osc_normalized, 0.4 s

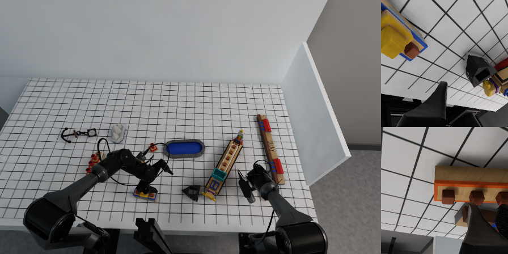R 224 -350 68, 16 -39 -91, 94 35 1, 23. L 206 70 117, 1 -55 -84, 66 -63 42, 86. Camera -101 -35 988, 54 0 -84, 3 -100 2

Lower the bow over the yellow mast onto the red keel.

[0.000, 0.000, 0.000, 0.000, 0.000, 0.000, 0.52, -0.013, -0.170, -0.080, -0.098, 0.334, 0.258, -0.73]
